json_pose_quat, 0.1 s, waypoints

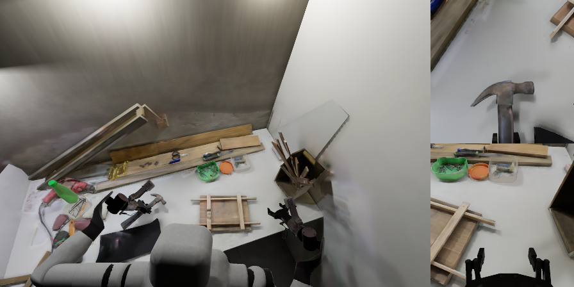R 368 -422 147, 76 32 -57, 39 -92 0, 71. L 371 308 77, 29 -28 -91, -69 -73 0, 27. Camera -47 -69 1232, 62 0 -79, 3 -100 3
{"right": {"position": [0.368, -0.422, 0.147], "rotation": [0.093, -0.869, -0.175, -0.453], "gripper": 0.071}, "left": {"position": [0.371, 0.308, 0.077], "rotation": [0.076, 0.909, -0.362, 0.192], "gripper": 0.027}}

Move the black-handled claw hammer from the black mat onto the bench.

{"left": {"position": [0.396, 0.300, 0.078], "rotation": [0.077, 0.908, -0.360, 0.199], "gripper": 0.000}}
